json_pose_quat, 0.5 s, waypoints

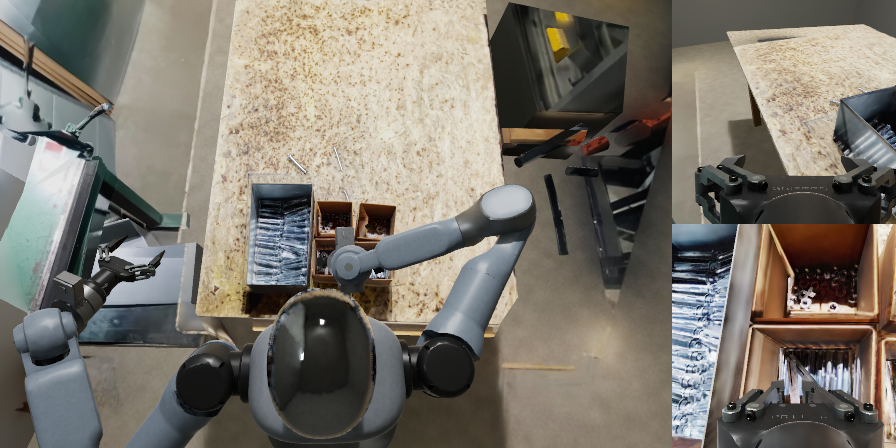R 299 0 75, 27 21 -94, 3 -98 -21, 18. L 307 448 272, 77 -32 -56, -39 -92 -1, 103. Camera 21 -11 1248, 32 -2 -95, -3 -100 1
{"right": {"position": [0.299, 0.000, 0.075], "rotation": [0.104, -0.985, -0.002, -0.136], "gripper": 0.018}, "left": {"position": [0.307, 0.448, 0.272], "rotation": [0.088, 0.865, -0.179, 0.461], "gripper": 0.103}}

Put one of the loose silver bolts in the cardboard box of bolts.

{"right": {"position": [0.376, -0.027, 0.173], "rotation": [0.083, -0.991, -0.012, -0.105], "gripper": 0.023}}
